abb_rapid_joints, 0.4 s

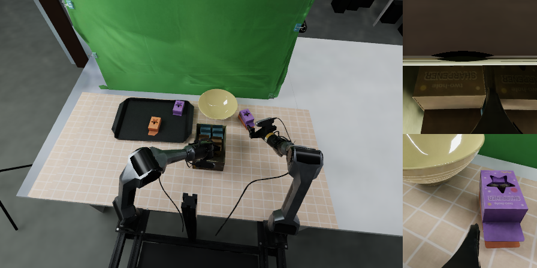R joints -7 117 -55 -46 -40 25, 495 -237 73, 82 40 -42, 44 -90 1, 72. L joints -52 111 -72 44 44 98, 340 22 80, 56 4 -83, -1 100 5, 44. Camera -170 11 982, 54 3 -84, 8 -100 2
T_ROB_R: MoveAbsJ [-7.0,117.3,-54.7,-46.4,-39.9,25.4], vmax, fine, tool0;
T_ROB_R: g_MoveTo 72.2;
T_ROB_L: MoveAbsJ [-51.6,111.3,-72.3,43.9,44.0,98.4], vmax, fine, tool0;
T_ROB_L: g_MoveTo 44.5;

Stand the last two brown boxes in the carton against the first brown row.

T_ROB_R: MoveAbsJ [-7.4,117.1,-54.8,-47.1,-41.3,26.1], vmax, fine, tool0;
T_ROB_R: g_MoveTo 73.0;
T_ROB_L: MoveAbsJ [-51.2,111.5,-72.4,44.0,43.2,98.2], vmax, fine, tool0;
T_ROB_L: g_MoveTo 59.5;
